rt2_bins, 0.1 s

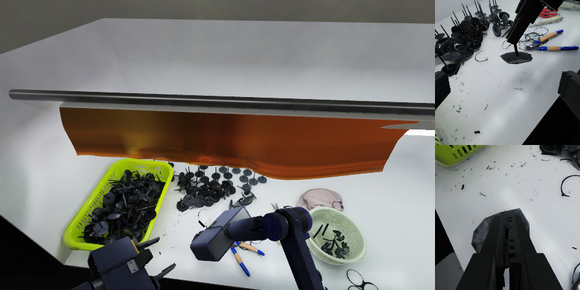R 581 47 102, 32 55 -77, 76 -64 -14, 2. L 513 141 139, 62 -64 -46, -77 -62 -16, 73. Base. Camera 292 -1 698, 76 0 -65, -1 -100 0

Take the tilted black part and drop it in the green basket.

0 125 137 137 148 135 136 255 128 128 128 128 128 128 25 128 128 128
